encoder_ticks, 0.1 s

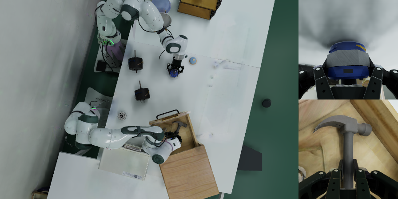R joints -16 19 16 -92 26 129 -98, 740 -319 238, 35 41 -84, 94 -17 31, 21. L joints 16 35 -33 -108 -43 139 -68, 634 146 24, 4 -71 -70, 100 5 1, 72. Camera 503 -193 1554, -1 5 -100, 97 25 0
1863,2269,2232,997,2340,3521,932,21,2232,2448,1670,821,1563,3628,1280,72

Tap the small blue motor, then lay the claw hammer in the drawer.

1864,2271,2233,1001,2340,3520,935,4,2232,2445,1672,817,1566,3623,1274,33
